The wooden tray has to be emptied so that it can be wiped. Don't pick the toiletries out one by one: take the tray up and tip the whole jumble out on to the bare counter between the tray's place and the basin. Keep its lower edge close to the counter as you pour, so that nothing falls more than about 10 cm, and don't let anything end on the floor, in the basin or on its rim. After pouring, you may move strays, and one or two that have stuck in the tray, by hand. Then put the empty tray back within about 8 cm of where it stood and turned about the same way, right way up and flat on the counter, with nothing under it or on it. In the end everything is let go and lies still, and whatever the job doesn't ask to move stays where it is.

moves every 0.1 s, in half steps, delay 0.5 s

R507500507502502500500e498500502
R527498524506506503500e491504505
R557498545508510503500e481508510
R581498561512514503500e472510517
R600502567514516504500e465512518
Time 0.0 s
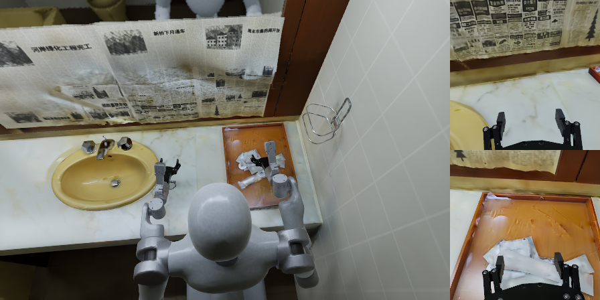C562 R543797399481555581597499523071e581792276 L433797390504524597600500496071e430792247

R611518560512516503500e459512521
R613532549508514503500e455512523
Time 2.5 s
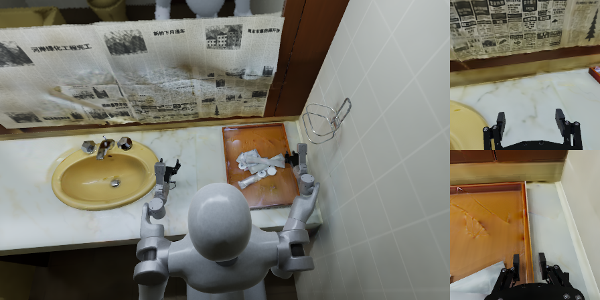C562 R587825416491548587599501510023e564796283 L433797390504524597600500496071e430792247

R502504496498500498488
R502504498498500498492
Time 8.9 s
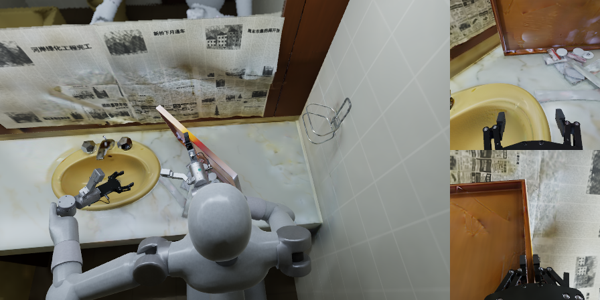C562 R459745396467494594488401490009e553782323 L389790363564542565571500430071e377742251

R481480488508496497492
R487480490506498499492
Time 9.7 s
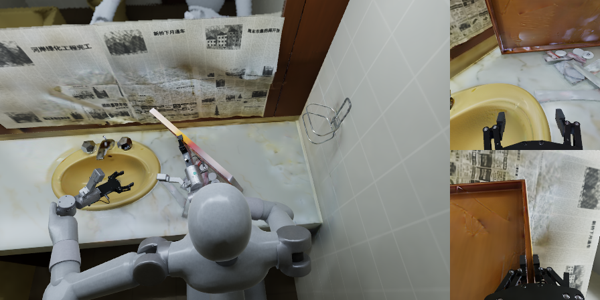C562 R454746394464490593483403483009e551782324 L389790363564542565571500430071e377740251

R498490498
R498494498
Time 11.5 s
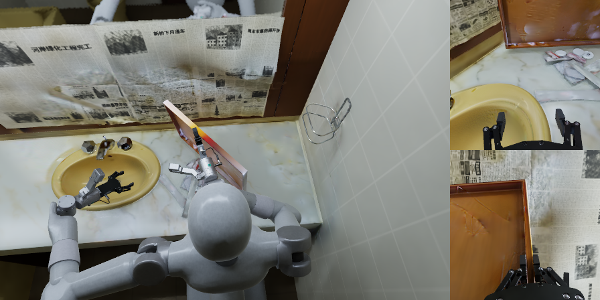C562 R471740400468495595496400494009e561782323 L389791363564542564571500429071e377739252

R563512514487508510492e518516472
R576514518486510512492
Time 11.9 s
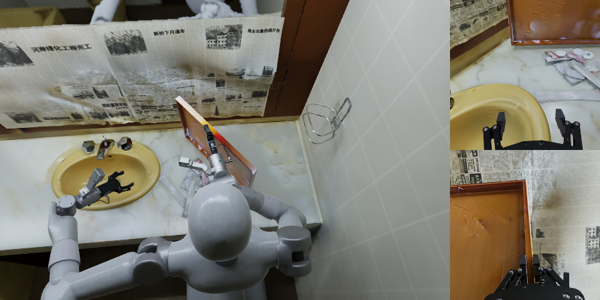C562 R483739403472500596503400501009e566783321 L389791363564542564571500429071e377739252

R563514512489508511492
R577516516486510512492e516512470
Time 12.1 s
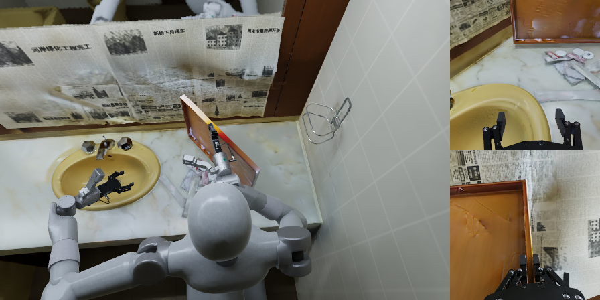C562 R489739405474503597507400504009e568784319 L389791363564542564571500429071e377739252

R549514508491506509492e505512476
R548518504491508509492
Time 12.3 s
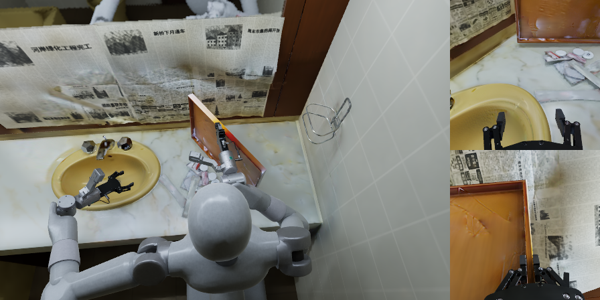C562 R494740406476505597510401507009e570785318 L389791363564542564571500429071e377739252

R558520503489510511492
R574522505488512513492
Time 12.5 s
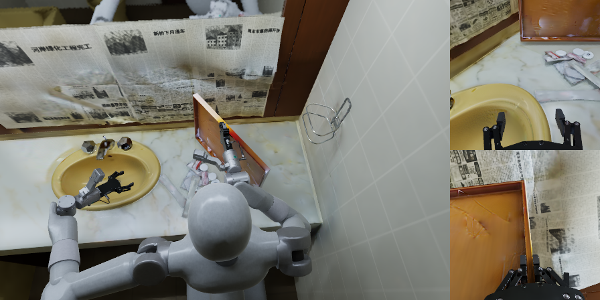C562 R500741407478507597514402510009e572785316 L389791363564542564571500429071e377739252

R574526501488512513492
R575528499488512513492e503516458
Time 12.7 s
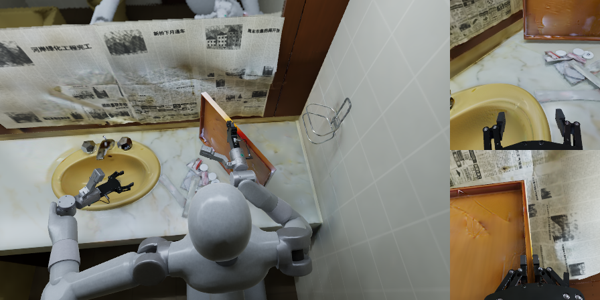C562 R506741409481509598518402513009e573786314 L389791363564542564571500429071e377739252

R572528501488512513492e497518457
R568532501488512515492
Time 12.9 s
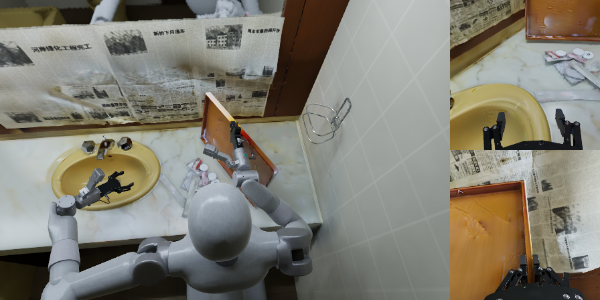C562 R512742409484512598522404515009e574787312 L389791363564542564571500429071e377739252

R568534503488512515492
R570534505490514515492
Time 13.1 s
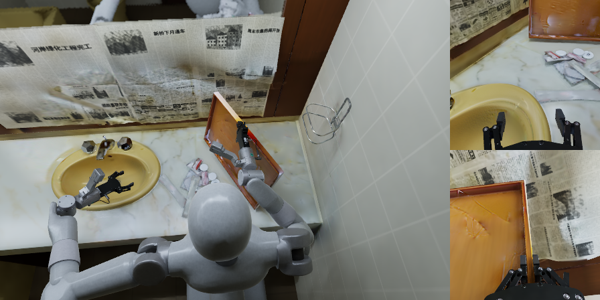C562 R519744409487514598528405517009e575788309 L389791363564542564571500429071e377739252

R570534505490514515492
R568536503490512515492
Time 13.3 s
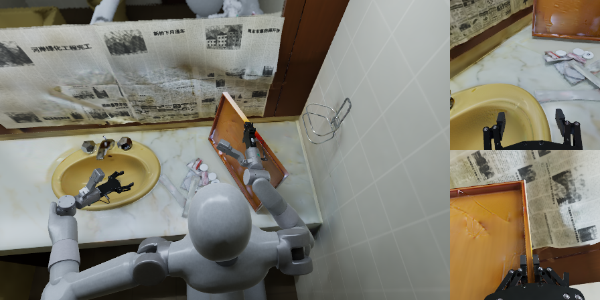C562 R527746410491517598532407519009e576789305 L389791363564542564571500429071e377739252

R566536500490512515492e482514465
R567538498490512515492e476514467
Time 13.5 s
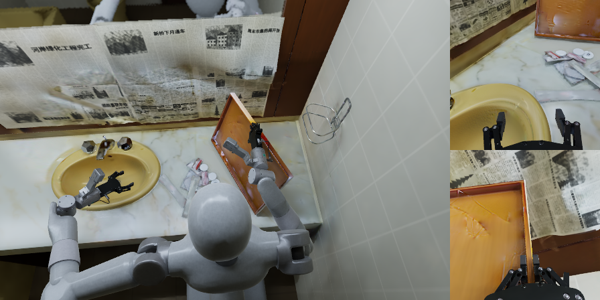C562 R533748410494520598538410521009e576790302 L389791363564542564571500429071e377739252

R563542498490512517492
R563546498490512517492
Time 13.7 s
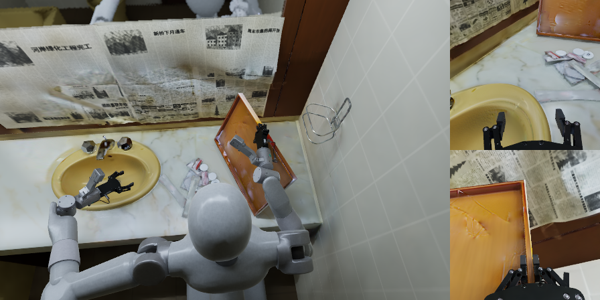C562 R541751411498522598544412521009e576791299 L389791363564542564571500429071e377739252

R563550498490514517492
R561554496490514517492
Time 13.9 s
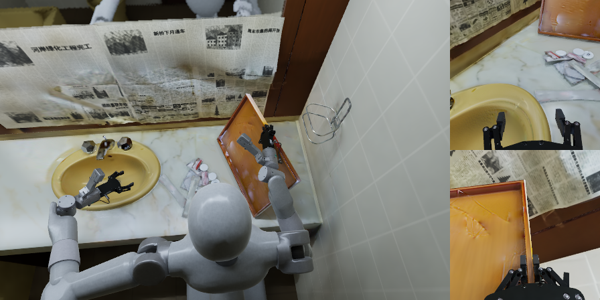C562 R548753411501524597549415520009e575792296 L389791363564542564571500429071e377739252

R559558493490512519492
R555564493489512521492
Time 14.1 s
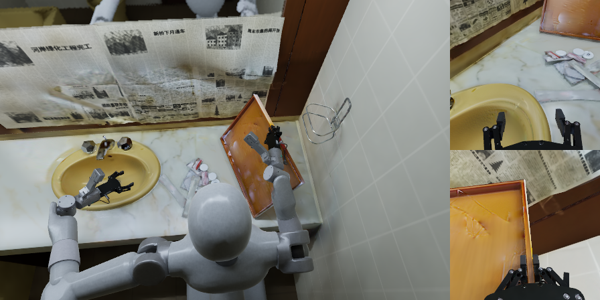C562 R554755411504526596555419520009e573793293 L389791363564542564571500429071e377739252

R553568493491512523492
R543562495492510519492
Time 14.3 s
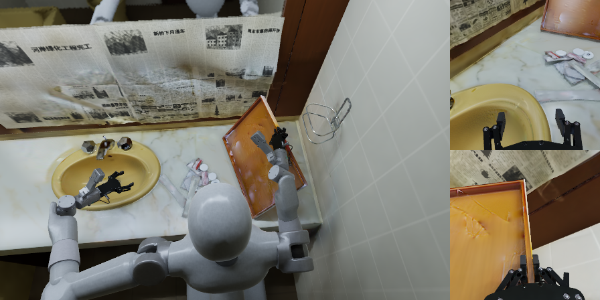C562 R561759411507528596560422519009e572794291 L389791363564542564571500429071e377739252

R539564497491508521492
R536570499491508523492e492502481
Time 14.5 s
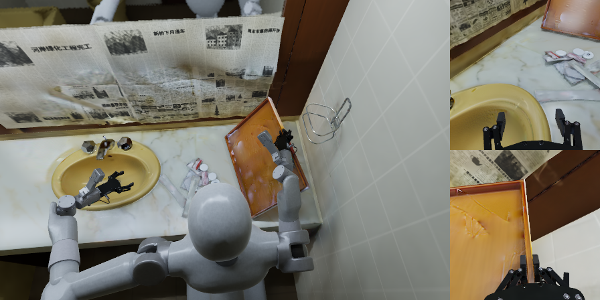C562 R567763410510531595566427517009e570795288 L389791363564542564571500429071e377739252

R536572499493510523492e496502481
R528576500493508523492
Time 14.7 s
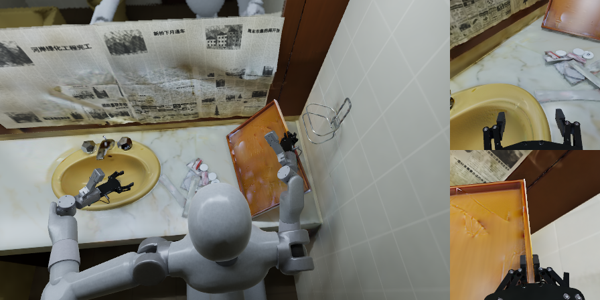C562 R573768410511534593572433515009e567796286 L389791363564542564571500429071e377739252

R520584499493508527492
R510580497493506527492
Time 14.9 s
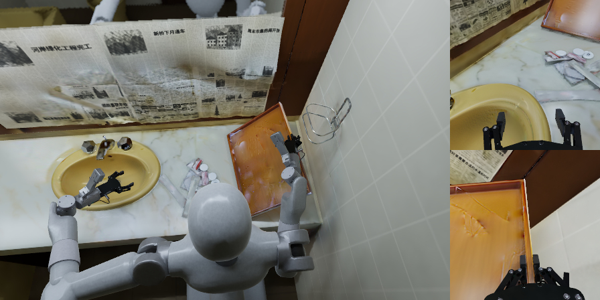C562 R577773410512536592577438514009e565796284 L389791363564542564571500429071e377739252

R502580500493504525492e498500484
R498584502495502526492e508500483
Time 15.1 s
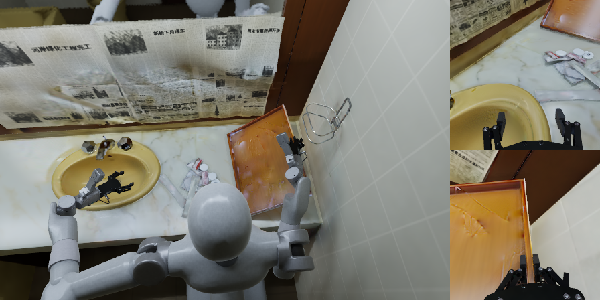C562 R581779410512538591583445512009e563796283 L389791363564542564571500429071e377739252

R500588500493502523492
R500588500493500525492
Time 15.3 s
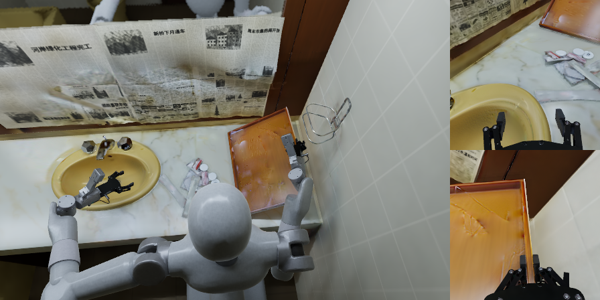C562 R584785410512541591587453510009e561797282 L389791363564542564571500429071e377739252

R496586503495500528492
R497584506495500528492e515500496
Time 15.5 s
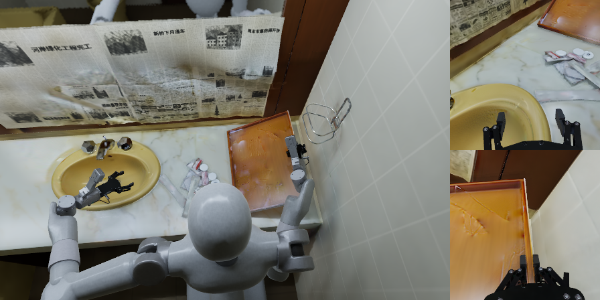C562 R585792411510543590592462508009e559797280 L389791363564542564571500429071e377739252

R496556503496500518492e529498492
R507554505497498512492
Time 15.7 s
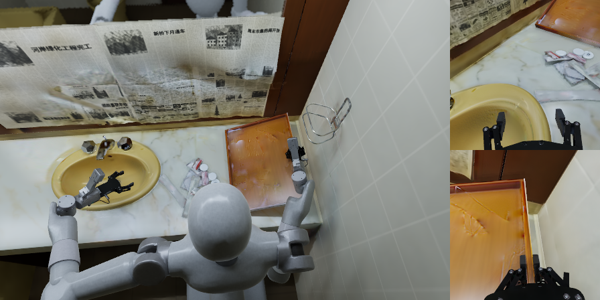C562 R585799411508544589595469508009e558797279 L389791363564542564571500429071e377739252

R510566513496496518492
R516578518495496524492
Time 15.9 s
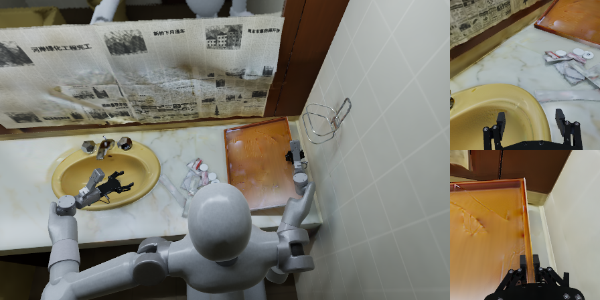C562 R586808412504546589597477508009e557797279 L389791363564542564571500429071e377739252

R510550513498498516492e531496512
R507528507499500508492e532496504
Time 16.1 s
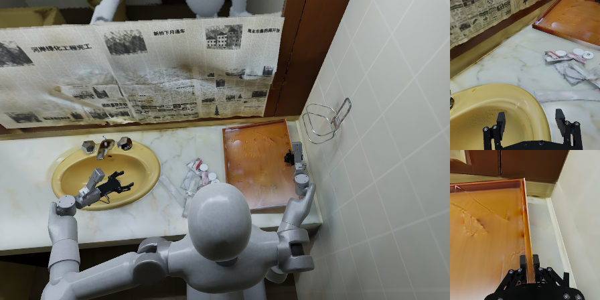C562 R585813412501547588599485507009e558797279 L389791363564542564571500429071e377739252

R505520507498498504492
R504518502498498504524
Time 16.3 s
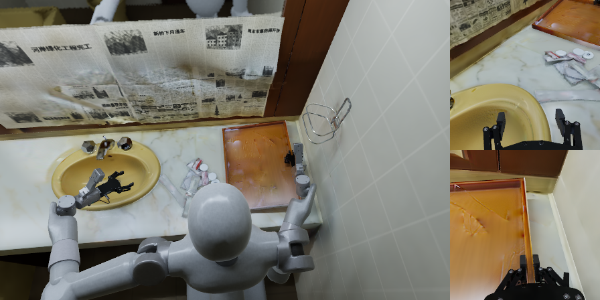C562 R586819414497548588599491508009e560797281 L389791363564542564571500429071e377739252

R500508500500498502523
R498504498500498502519
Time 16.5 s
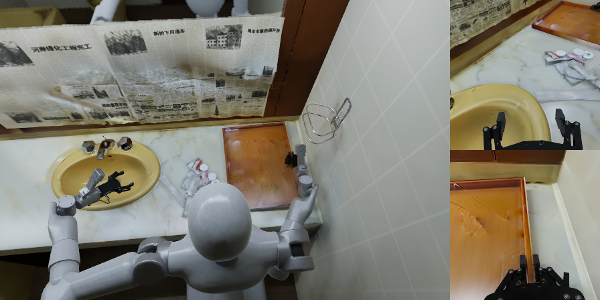C562 R588825415494548588600498508009e562796282 L389791363564542564571500429071e377739252

R497508496
R497508496
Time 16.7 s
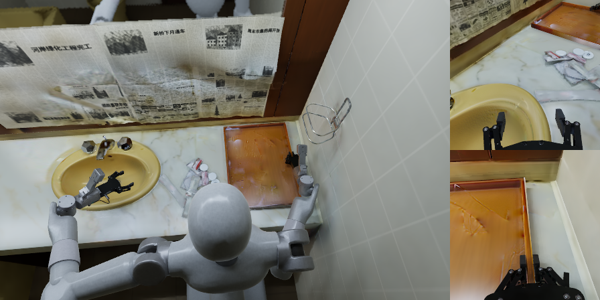C562 R588827416493548587600499508009e564796283 L389791363564542564571500429071e377739252

R495510495
R496508498
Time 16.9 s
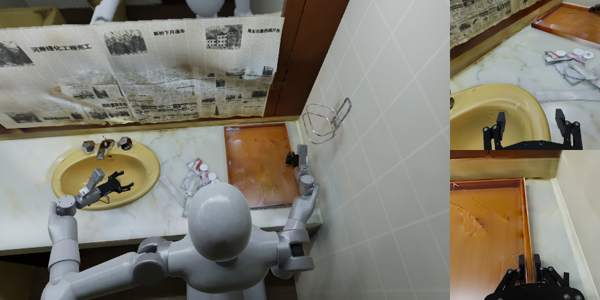C562 R589826417493548588600499508028e564796283 L389791363564542564571500429071e377739252

R499476494498498500511
R499442490498498500511
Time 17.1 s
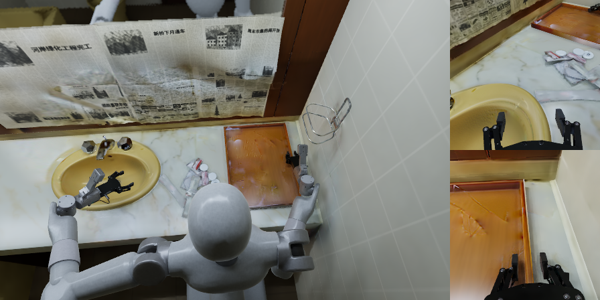C562 R589826417493547588600499508031e565796283 L389791363564542564571500429071e377739252

R491410477502500498522
R481402461502500500516
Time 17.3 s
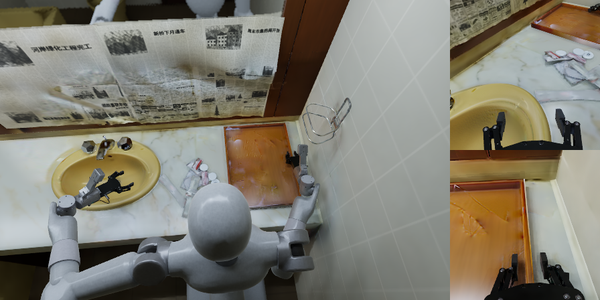C562 R589827417493548588600500509031e565796283 L389791363564542564571500429071e377739252

R483442472502500500510e509498473
R493482489e510498485
